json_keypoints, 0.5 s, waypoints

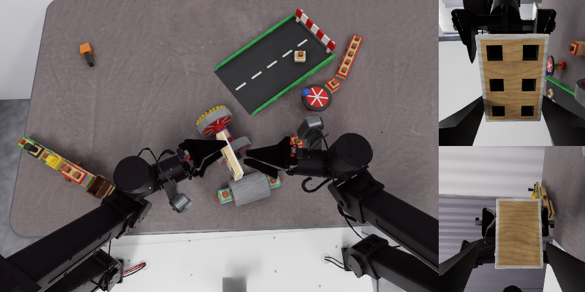R 218 -39 209, 13 99 -3, 5 -3 -100, 79. L 246 20 199, 36 -93 2, 4 -1 -100, 63. Camera 76 32 765, 30 -1 -95, -5 -100 0
{"right": {"points": [201.9, -157.5, 212.5, 215.6, -37.0, 258.8, 220.4, -40.3, 159.6]}, "left": {"points": [202.9, 131.9, 196.0, 248.0, 19.7, 157.3, 244.9, 20.6, 240.2]}}

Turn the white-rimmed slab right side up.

{"right": {"points": [201.3, -156.1, 211.9, 217.3, -35.8, 258.4, 221.9, -39.3, 158.6]}, "left": {"points": [200.1, 132.6, 200.3, 244.5, 20.2, 185.5, 242.2, 21.6, 227.6]}}
